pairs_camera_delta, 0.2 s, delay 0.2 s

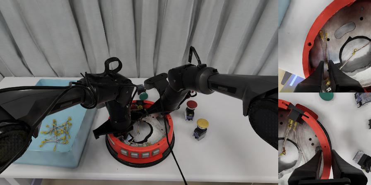R 86 68 665, -11 50 86, 88 -35 32, 18. L -53 137 595, -1 70 72, 87 -34 35, 8. Camera 552, -1 -75 -66

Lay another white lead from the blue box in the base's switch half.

R: position x=+2 y=+5 z=+1 rotation rx=-1.3 ry=+0.8 rz=+0.9 grip=-5 | L: position x=-88 y=-54 z=-52 rotation rx=+3.3 ry=+5.9 rz=+1.2 grip=+1
